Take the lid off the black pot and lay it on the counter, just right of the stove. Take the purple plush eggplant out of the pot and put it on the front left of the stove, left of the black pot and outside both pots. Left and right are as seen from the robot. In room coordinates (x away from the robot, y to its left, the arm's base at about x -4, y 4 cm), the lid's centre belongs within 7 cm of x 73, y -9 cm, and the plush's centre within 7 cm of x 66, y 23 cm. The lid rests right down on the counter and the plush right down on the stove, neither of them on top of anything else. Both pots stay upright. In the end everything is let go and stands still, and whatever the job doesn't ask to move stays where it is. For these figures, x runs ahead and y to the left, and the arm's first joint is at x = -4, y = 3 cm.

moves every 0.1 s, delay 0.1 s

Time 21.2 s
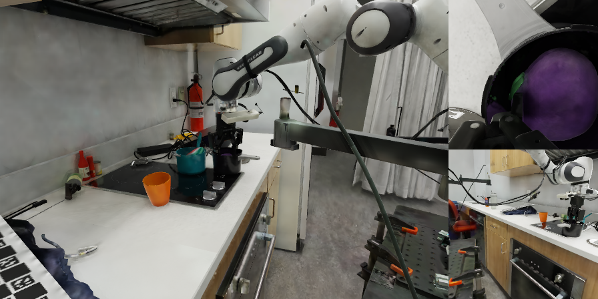C517 R502581486502600501416502446068e588478411

R503509497
R504511497
R503510497
R503508497
R503505497
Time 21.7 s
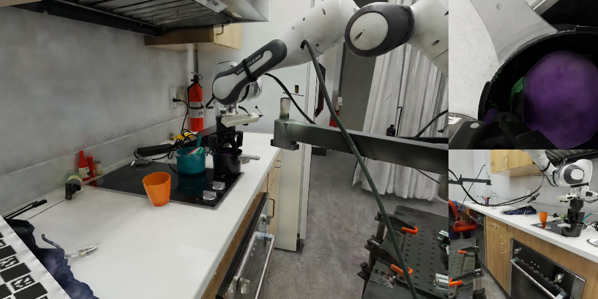C517 R502584486502600501416502446068e587479411

R503502497
R503501497
R503501497
R504501497
R504500496
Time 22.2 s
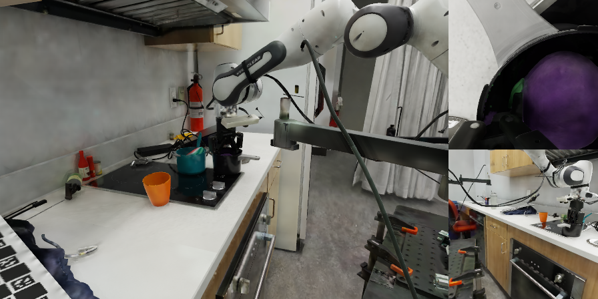C517 R502585487501600501415501448068e587479411

R503499496
R503499496
R503499497
R502498498
hold
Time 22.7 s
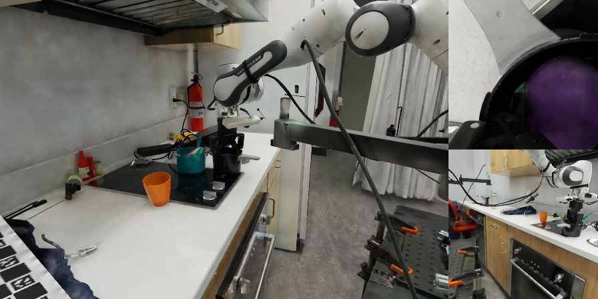C517 R503585486501600500415500447068e587478411

hold
R499498501
R499499502
R499499501
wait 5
R499500501500500500460
R499500501500500500460
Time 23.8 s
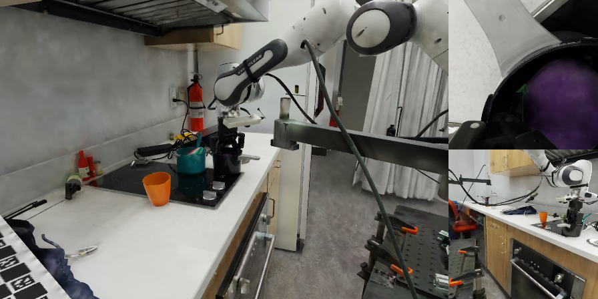C517 R503584485500600500415500447065e587478410

R499500501500500500460
R499500501500500500460
R499500501500500500460
R499500501500500500460
R499500501500500500460
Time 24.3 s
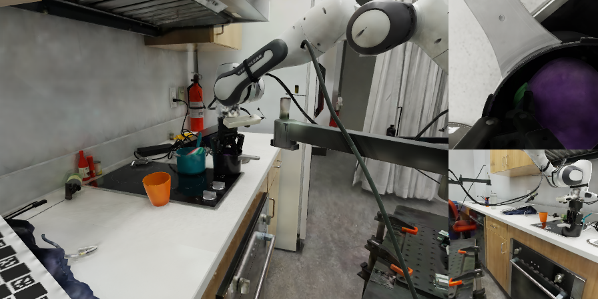C517 R503584485500600500415500447053e588477410

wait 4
R501492498
R503483495
R504469494
R505457494
R506449494
R506447495
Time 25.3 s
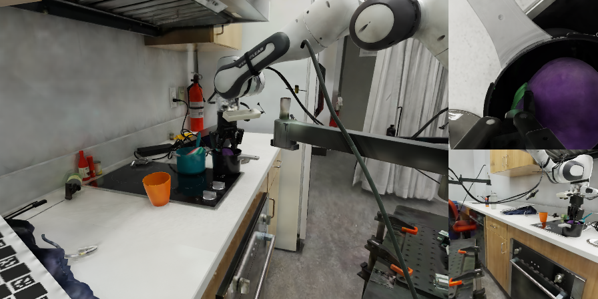C517 R502575485498600500415499447052e589474409

R507452496
R507460497
R507475498501500497490
R507488499501500497490
R507497499501500496490
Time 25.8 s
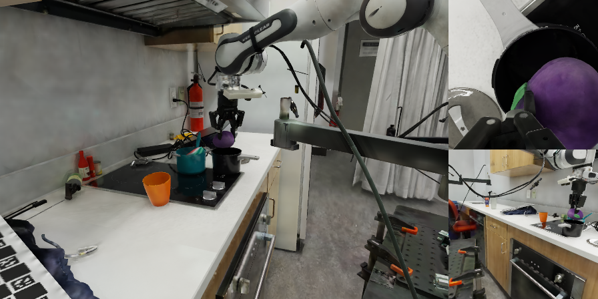C517 R502560485497600499415497447052e593470408

R507501499501500496490
R507501499501500496490
R506501500501500496490
R505501499501501497490
R503500500
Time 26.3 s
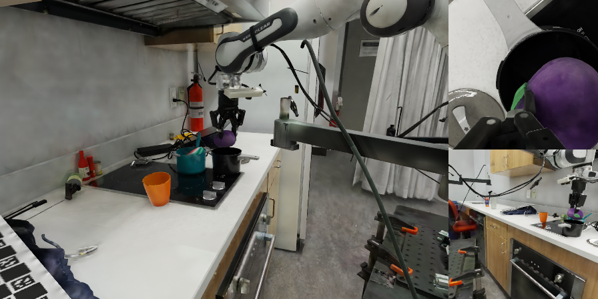C517 R503561484499600499416499446052e593469408

hold
hold
hold
hold
hold
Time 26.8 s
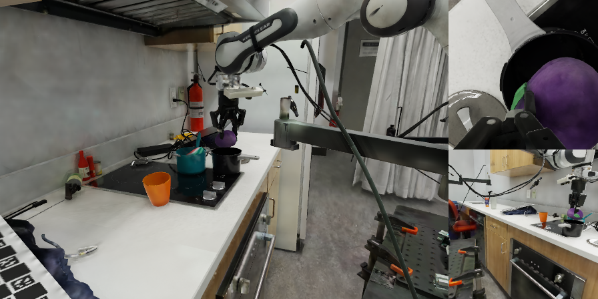C517 R504561485500600500415500447052e592469407

R492498489
R485497479
R472493460
R462490446
R456490436
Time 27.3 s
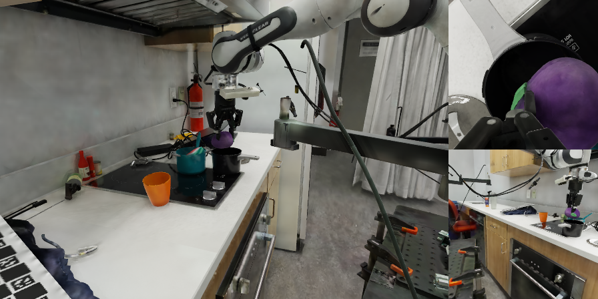C517 R498560476501600500415501448051e591469404

R454491432
R454495433
R455499435
R457511440
R458523444
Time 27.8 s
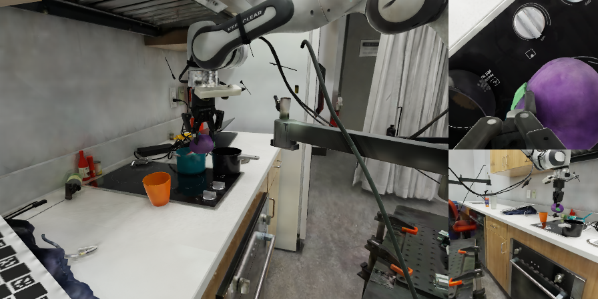C517 R481557449500600500415501447051e586471396

R470547462
R480565478
R488566494
R494560501
R497545502
